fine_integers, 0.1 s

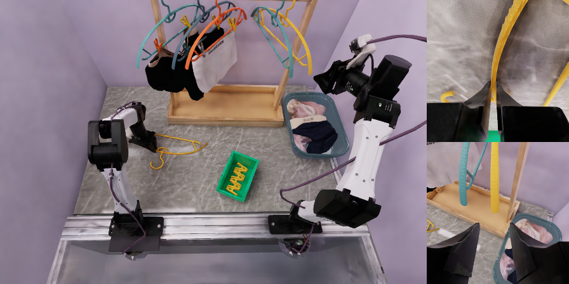R 363 -339 447, 91 38 -19, 39 -92 1, 45. L 346 284 15, -2 0 -100, 94 -34 -1, 7. Camera -192 22 954, 52 -2 -85, -2 -100 1
36327,-33873,44652,-22024,-4513,-18285,4458,34599,28422,1493,-25642,-18013,217,679

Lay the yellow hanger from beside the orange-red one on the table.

39198,-32693,44070,-22013,-4594,-18350,4460,34702,28380,1587,-25689,-18066,215,2842
